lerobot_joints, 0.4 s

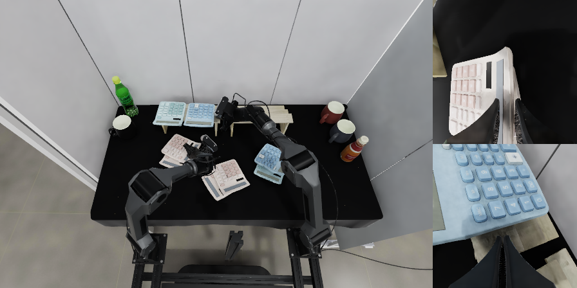R joints 25 126 -110 30 38 -61, 505 16 131, 45 59 -67, 88 -42 22, 0. L joints -46 107 -63 57 49 -41, 368 133 47, 59 27 -76, -47 -65 -59, 13. Camera -128 41 985, 50 -1 -87, -3 -100 -1
{"right_j1.pos": 24.7, "right_j2.pos": 126.1, "right_j3.pos": -109.9, "right_j4.pos": 30.3, "right_j5.pos": 37.8, "right_j6.pos": -61.2, "right_grip.pos": 0, "left_j1.pos": -45.7, "left_j2.pos": 107.2, "left_j3.pos": -63.1, "left_j4.pos": 56.7, "left_j5.pos": 49.1, "left_j6.pos": -41.4, "left_grip.pos": 13}

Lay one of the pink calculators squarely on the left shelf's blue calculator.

{"right_j1.pos": 24.7, "right_j2.pos": 126.9, "right_j3.pos": -109.5, "right_j4.pos": 29.7, "right_j5.pos": 38.7, "right_j6.pos": -61.2, "right_grip.pos": 0, "left_j1.pos": -46.1, "left_j2.pos": 103.1, "left_j3.pos": -67.0, "left_j4.pos": 51.6, "left_j5.pos": 54.0, "left_j6.pos": -33.6, "left_grip.pos": 0}
